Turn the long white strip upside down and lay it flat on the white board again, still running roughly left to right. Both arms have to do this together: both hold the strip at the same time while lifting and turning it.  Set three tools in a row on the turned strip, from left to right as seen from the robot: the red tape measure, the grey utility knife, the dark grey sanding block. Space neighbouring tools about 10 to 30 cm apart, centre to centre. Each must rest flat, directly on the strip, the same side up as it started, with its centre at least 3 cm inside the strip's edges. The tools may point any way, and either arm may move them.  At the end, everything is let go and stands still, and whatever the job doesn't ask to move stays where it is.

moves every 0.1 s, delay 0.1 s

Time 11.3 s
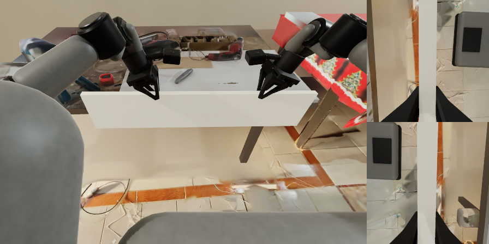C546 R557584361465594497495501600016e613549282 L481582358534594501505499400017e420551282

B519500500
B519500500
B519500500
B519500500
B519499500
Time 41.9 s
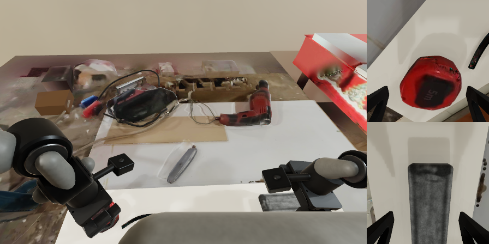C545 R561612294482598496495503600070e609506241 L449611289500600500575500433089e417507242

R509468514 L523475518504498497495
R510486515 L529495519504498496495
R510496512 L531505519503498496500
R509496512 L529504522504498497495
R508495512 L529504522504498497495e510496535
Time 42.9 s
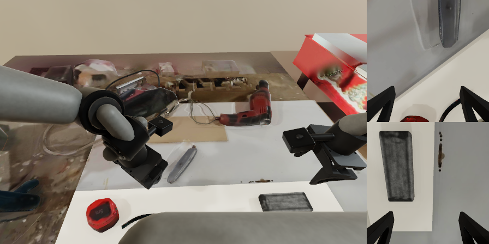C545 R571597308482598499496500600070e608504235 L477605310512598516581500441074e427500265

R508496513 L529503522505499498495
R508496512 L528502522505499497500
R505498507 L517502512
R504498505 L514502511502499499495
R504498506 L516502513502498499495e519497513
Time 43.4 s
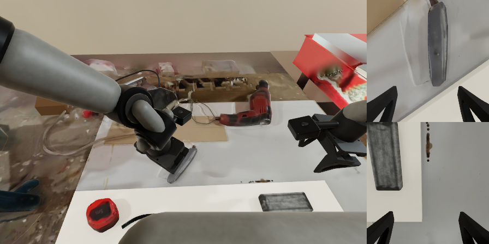C545 R575595314482598499495500600070e608503238 L489606320516596523583500443068e439496276

R504497508 L516502512502499499500
R503499505 L513502509502500499500
R502499504 L511502508502499499500
R502499503 L508502505
R500499502 L505502503
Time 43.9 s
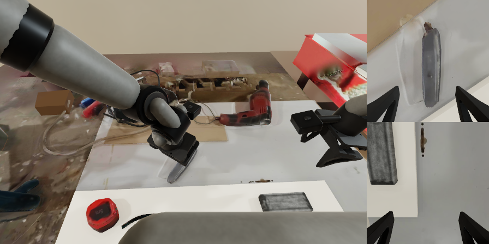C545 R577594317483598499496500600070e608503240 L496606325518594527584500445064e446495281

R500500502 L504501505501499500500
R501499503 L506501506
R502499503 L506501505501499499500
R501499502 L505501505
L504501503
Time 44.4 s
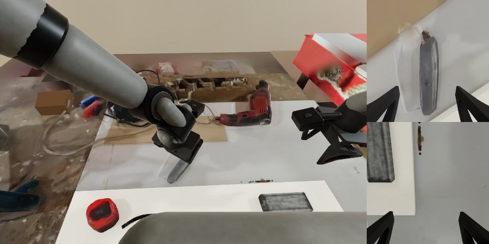C545 R578594318483598499495500600070e608503241 L498606327519594529584500446064e448495283

L503501501
L502500501
hold
hold
hold
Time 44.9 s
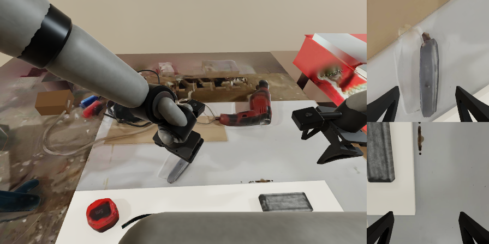C545 R578594318482598499495500600070e608503241 L498607328519594529584500446064e449495283

hold
hold
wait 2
L500513499
L500525498
L498535494
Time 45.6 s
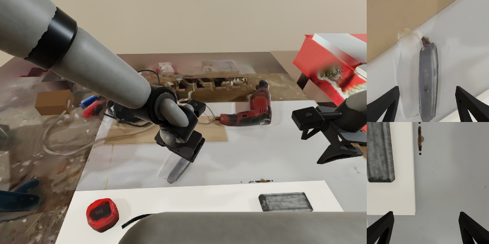C545 R578594318482598499495501600070e608503241 L499609329519593530585500447064e450497285

L499536495
L500529497
L500523497
L499512498500501501460
L499504499500501501460
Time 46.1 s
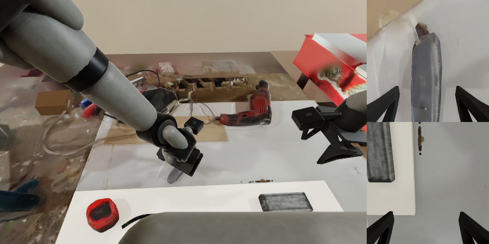C545 R578594318482598499495501600070e608503241 L499623327519594529585499447057e454504293

L499501499500501500460
L499500500500500500468
L498500500500500500468
L498500500500500500468
L499486500501501500490
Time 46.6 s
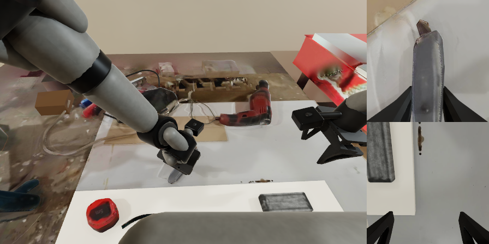C545 R578594318482598499495501600070e608503241 L499623327519594529584500447033e455504293

L500471499
L504461491500507500490e486475474
L508459486500512499490e485475470
L509475479500516499490
L509489478501518500490
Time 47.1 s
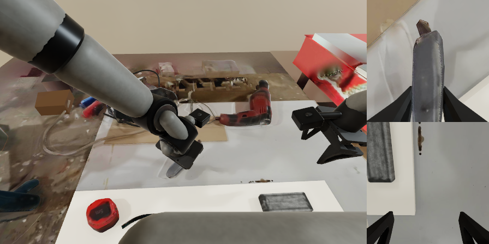C545 R578594318482598499495501600070e608503241 L501609323522594527577501436033e452495285

L511497473500519500490
L510499471499520500490
L511497473499520500490
L510497474500520500490e493499495
L510498473500520500490e490502496
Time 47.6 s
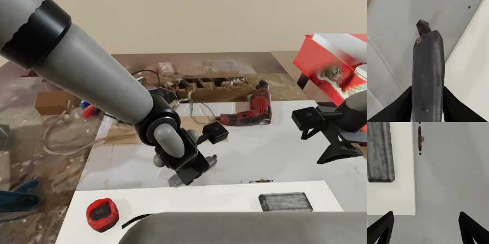C545 R578594318482598499495501600070e608503241 L506607311530594519550501413033e452490279

L512499472499519499490
L512503472499519499490
L511506473499519500490
L506505482499512500490e494509507
L506510487499508500490e491516513
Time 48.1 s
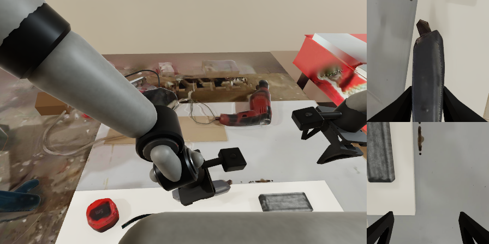C545 R578594318482598499495501600070e608503241 L511608298534594508519501402033e452491280

L504515489499506499490
L504516489499506500490
L503513492500506500490
L504510494501505500490e494516512
L501506496e489515508
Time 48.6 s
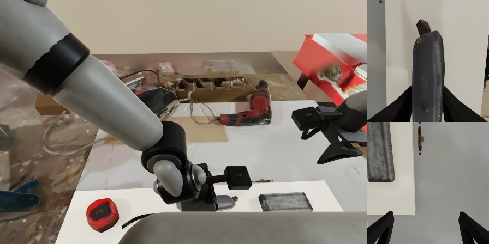C545 R578594318482598499495501600070e608503241 L513614293534594503508501400033e451497286

L502505498
L501505500
L502507499
L501508500e491516507
L501508499e489518507
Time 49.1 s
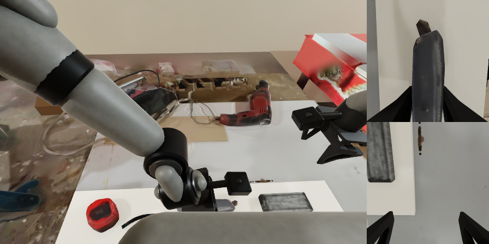C545 R578594318482598499495501600070e608503241 L513617292534594503506501400033e449502289

L501505499
hold
L500500503
L500499503
L500499503
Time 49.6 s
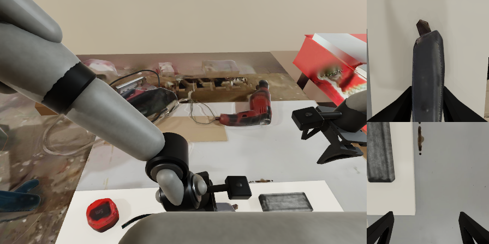C545 R578594318482598499495501600070e608503241 L514619291534594502506500400033e447506291

hold
hold
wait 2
L500501500500501500531
L500501499499501500531
L500501499499500500527
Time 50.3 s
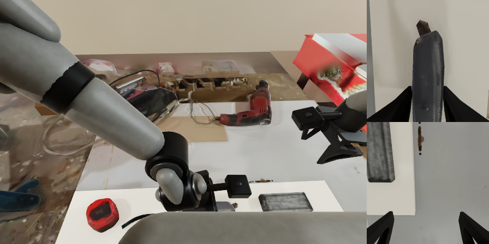C545 R578594318482598499495501600070e608503241 L514619292535594503506501400045e446506291

L500501499499500500507
hold
hold
hold
L500488500
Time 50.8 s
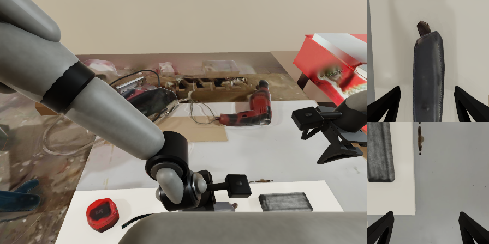C545 R578594318482598499495501600070e608503241 L514619292535594502506500400062e446505290

L500476500
L501462504
L499456507e482474462
L498465521e484484471
L497479529
